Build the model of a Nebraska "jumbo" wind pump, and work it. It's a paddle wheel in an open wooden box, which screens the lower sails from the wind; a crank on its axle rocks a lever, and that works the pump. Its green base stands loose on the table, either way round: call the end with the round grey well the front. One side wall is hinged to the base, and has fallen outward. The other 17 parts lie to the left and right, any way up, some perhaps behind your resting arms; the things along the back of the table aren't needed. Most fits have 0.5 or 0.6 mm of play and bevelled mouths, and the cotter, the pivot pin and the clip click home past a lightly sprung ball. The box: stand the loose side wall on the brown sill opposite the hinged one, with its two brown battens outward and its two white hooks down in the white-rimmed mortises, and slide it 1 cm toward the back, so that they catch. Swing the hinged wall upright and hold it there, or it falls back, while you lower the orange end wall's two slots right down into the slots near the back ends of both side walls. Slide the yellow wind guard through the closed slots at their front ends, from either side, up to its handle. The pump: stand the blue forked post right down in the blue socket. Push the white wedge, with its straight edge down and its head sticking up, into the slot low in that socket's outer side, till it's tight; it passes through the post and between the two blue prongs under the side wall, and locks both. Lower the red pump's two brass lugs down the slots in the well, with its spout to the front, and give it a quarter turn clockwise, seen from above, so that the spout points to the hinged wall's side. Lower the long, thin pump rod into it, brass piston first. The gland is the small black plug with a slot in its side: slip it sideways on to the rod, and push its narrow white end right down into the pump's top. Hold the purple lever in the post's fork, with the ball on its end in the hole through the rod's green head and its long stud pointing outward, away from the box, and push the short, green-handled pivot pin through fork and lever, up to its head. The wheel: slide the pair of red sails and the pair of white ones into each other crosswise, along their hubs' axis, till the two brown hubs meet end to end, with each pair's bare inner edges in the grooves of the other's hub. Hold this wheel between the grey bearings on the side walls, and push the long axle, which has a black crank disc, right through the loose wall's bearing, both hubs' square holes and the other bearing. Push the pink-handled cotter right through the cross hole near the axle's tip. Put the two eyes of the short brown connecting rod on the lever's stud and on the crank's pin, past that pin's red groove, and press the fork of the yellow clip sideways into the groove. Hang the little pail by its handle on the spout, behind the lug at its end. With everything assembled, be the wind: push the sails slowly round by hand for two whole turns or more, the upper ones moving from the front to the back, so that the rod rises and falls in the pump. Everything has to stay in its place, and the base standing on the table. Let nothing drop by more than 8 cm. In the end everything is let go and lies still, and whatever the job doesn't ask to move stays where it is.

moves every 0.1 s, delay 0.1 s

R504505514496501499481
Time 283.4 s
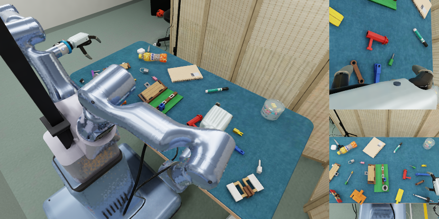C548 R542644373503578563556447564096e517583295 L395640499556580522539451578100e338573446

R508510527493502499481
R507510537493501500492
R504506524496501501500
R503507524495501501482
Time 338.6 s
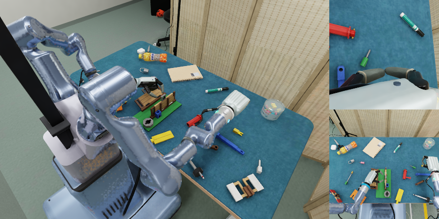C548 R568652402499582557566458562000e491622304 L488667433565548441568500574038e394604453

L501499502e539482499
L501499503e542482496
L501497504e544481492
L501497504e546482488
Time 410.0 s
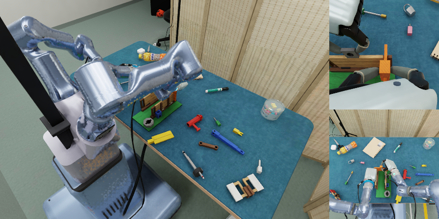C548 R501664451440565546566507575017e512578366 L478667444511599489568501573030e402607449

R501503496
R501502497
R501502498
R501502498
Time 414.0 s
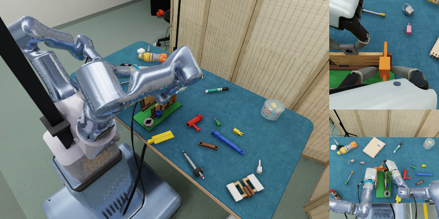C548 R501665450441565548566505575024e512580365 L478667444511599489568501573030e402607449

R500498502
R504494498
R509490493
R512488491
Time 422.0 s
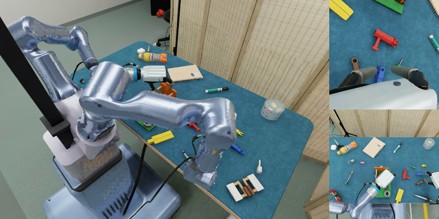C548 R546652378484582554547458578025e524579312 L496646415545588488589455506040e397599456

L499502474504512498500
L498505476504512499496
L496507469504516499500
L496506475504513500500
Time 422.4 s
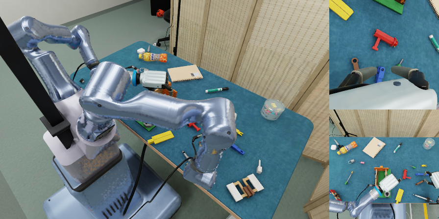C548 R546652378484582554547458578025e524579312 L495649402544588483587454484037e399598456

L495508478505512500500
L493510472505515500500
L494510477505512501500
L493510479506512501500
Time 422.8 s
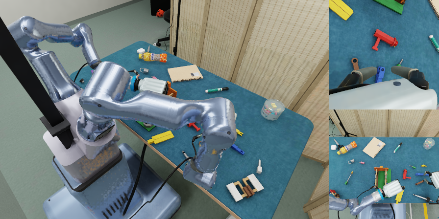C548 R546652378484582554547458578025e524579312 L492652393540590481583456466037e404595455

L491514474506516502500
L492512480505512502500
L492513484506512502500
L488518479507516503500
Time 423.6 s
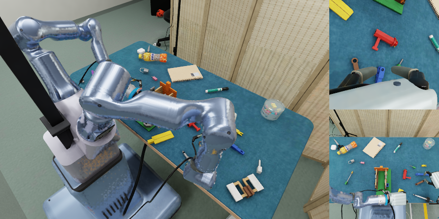C548 R546652378484582554547458578025e524579312 L483667377522597487564476427037e418588451

L492516493507510503500
L494513496507509502500
L493515498508509503500
L494515498508510503500
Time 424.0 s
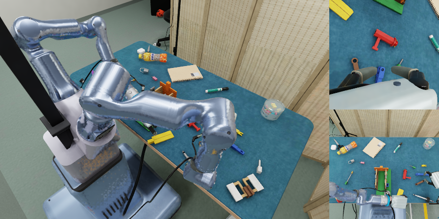C548 R546652378484582554547458578025e524579312 L480672376517598494556485418037e424584448

L496510499505506502500
L498508500505505502500
L497509501505505503500
L498509502505505502500
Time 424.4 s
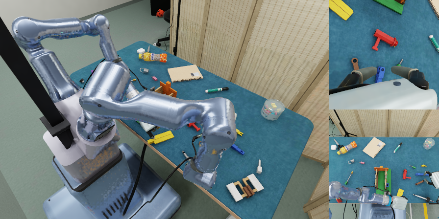C548 R546652378484582554547458578025e524579312 L479676376513599500549494413037e429581444

L498508502505505501500
L498508501504505501500
L498508501504504502500
L498506501504503501500
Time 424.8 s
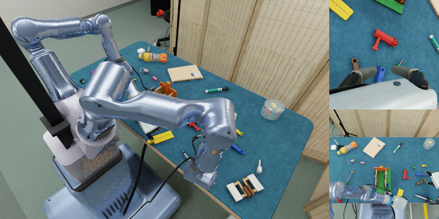C548 R546652378484582554547458578025e524579312 L478679377511599505544499410037e431580441

L499503500
hold
hold
hold
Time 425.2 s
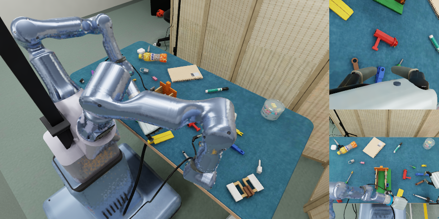C548 R546652378484582554547458578025e524579312 L478679377511599506543501410037e433580440

L499511499
L500519498
L499521498
L499514498499501501500
L499511499
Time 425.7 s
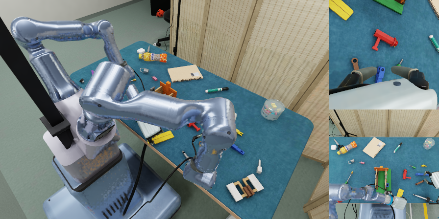C548 R546652378484582554547458578025e524579312 L478686377510599506543501410037e433585438

L501510499
L500509499
L500508499
L500508500
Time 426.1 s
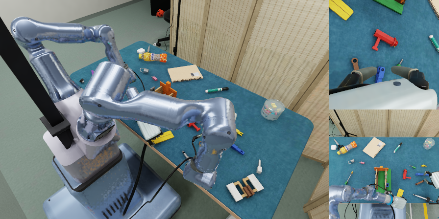C548 R546652378484582554547458578025e524579312 L479690377510599506542501409037e434588435

L499508500
L499508500
L499505499
hold
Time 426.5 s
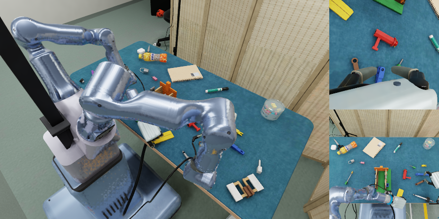C548 R546652378484582554547458578025e524579312 L479692377510599506542501409037e433590434

hold
hold
hold
L500500500499500500466
L500500500500500500466
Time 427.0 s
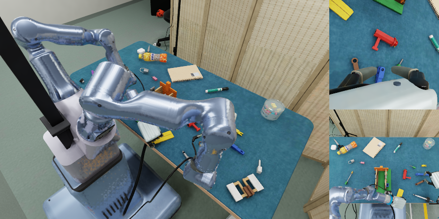C548 R546652378484582554547458578025e524579312 L479692377510599506542501409014e433590434

L500500500500500500490
L500500500500500500490
L500500500500500500490
L500485501
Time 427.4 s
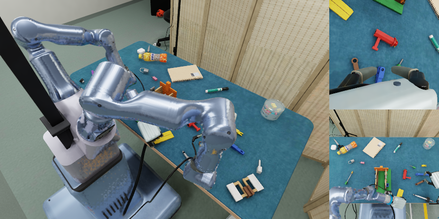C548 R546652378484582554547458578025e524579312 L479692376510599506542501409014e433589435

L500470501
L504475501
L504491501
hold
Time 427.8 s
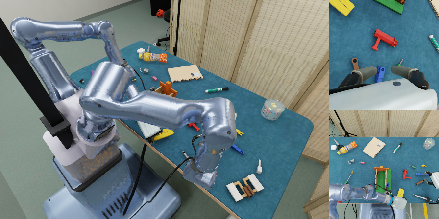C548 R546652378484582554547458578025e524579312 L479685377510599506542501409014e434583437

hold
hold
L499484501499498501490
L496469502498496503490
L498461504498494503490
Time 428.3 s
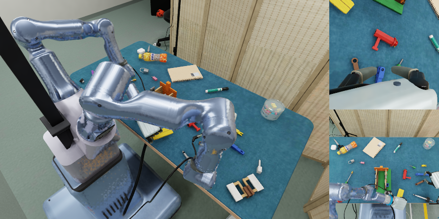C548 R546652378484582554547458578025e524579312 L477678377507600504545500411014e433578439

L500474505499496502490
L496476507497493504490
L492471509495489507490
L494474508496490506490
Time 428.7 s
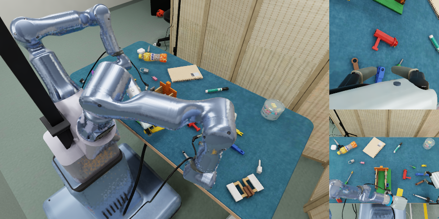C548 R546652378484582554547458578025e524579312 L475668378501600500553500415014e431569443

L494477511496489507490
L490475512494487509490
L490474515493484510490
L490477516492484509490
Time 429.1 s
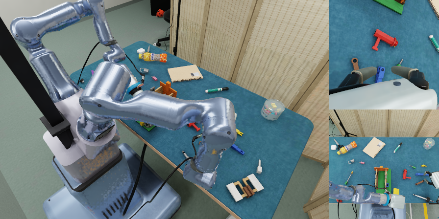C548 R546652378484582554547458578025e524579312 L470657382488599490569501428014e424559448

L490480516492484509490
L491481517492484509490
L493483518492484509490
L493485519492484508490
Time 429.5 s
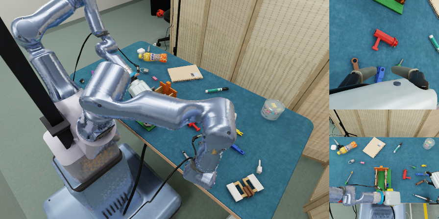C548 R546652378484582554547458578025e524579312 L467650388479594474583503445014e416552452

L493486519492484508490
L493487520492484508490
L495489522492484508490
L495490522491484508490
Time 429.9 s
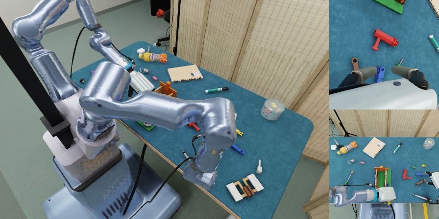C548 R546652378484582554547458578025e524579312 L464646394476588459592508462014e409548455

L495491523492485507490
L495492524492485506490
L496494526492484506490
L497495527491484506490
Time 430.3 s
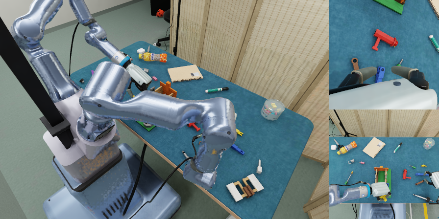C548 R546652378484582554547458578025e524579312 L463642403478579442597513481014e401546457

L498496528491484506490
L499498529492485505490
R489499509499497499500 L499499526493487504490
R477499519499494498500 L499500523494489503490
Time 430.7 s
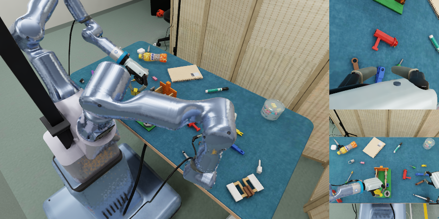C548 R544652380485583553544458579025e525579314 L462641414487567427598521501014e395545459

R470497525499493498500 L500501522494489503490
R481498515499496499500 L500501514497493502490
R481498515499495499500 L500502514497494502490
R476500519498494497500 L500502518494491503490
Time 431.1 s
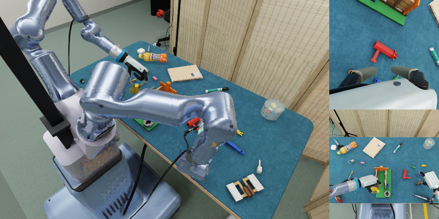C548 R536652385484585551538458582025e525578317 L463641418492562422597524509014e393546459

R470498525498492497500 L500504523495490503490
R480499516499495499500 L499503514497494502490
R481499516499495499500 L500504514496494501490
R475500519498494498500 L501506519494491502490
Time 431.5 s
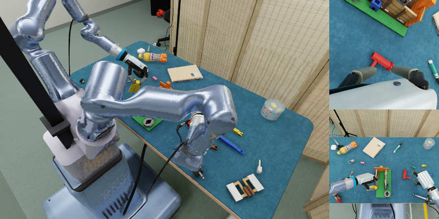C548 R528651393484586547530458586025e526577322 L463641425499556417594528518014e392547460

R468499525498492498500 L500508524494489503490
R481499515499495499500 L500505514497494501490
R481499515499495499500 L500508514497494501490
R476500519498494497500 L501512519494491502490
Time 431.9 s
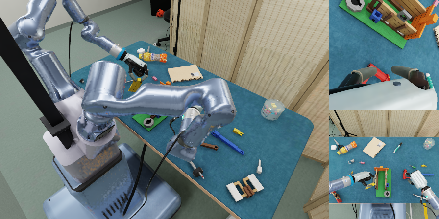C548 R519651400483588544521460589025e526577328 L464644432508551414591532527014e391550461

R468498525498492498500 L500517525493489503490
R480499516499495499500 L500511515497494501490
R481499515499495499500 L500518511498496501490
R476500519498494497500 L501527512496494501490
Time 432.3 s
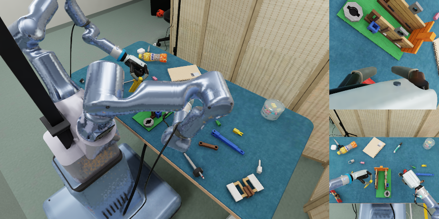C548 R510651407483590541512461591026e526577334 L464649440516546412587536535014e392556462

R468498525498492497500 L500536515495493502490
R479499515499495499500 L499523508497496501490
R480499515499495499500 L499509501
R476500519498494498500
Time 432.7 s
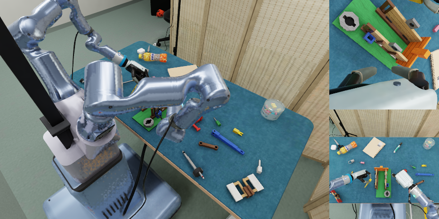C548 R501650414483591538504462593026e525576341 L464658443520543412584539538014e393563464

R468498524498492498500
R480499515499495498500
R480499515499495498500
R476500519498494498500
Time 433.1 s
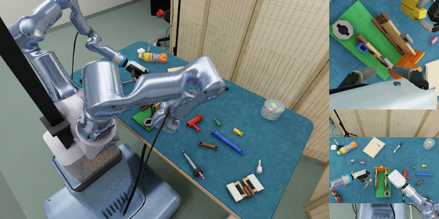C548 R492650421484592534495464593026e522576348 L464658443520543412584539538014e393563464

R467498524498492498500
R479499515498495498500
R479499514498495498500
R476500519498494497500
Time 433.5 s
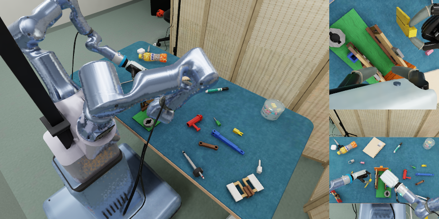C548 R481649430484594530485467593026e519574357 L464658443520543412584539538014e393564464

R470498522498492498500
R481499515499495498500
R485499512499496498500
R485500511498497499500
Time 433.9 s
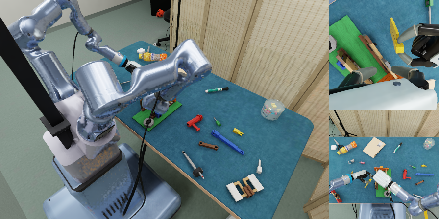C548 R474649435485595528478469593026e516572362 L464658443520543412584539538014e393564464

R485499511499496499500
R488500509499497498500
R491500507499498499500
R491499506500498499500
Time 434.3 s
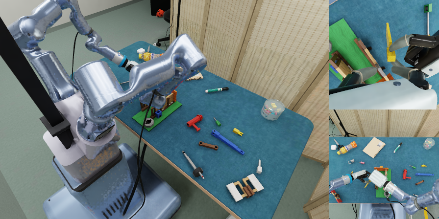C548 R469649439485595526474471592026e513571366 L464658443520543412584539538014e393564464

R493500505500498499500
R493500505
R494500505499498500500
R493500505
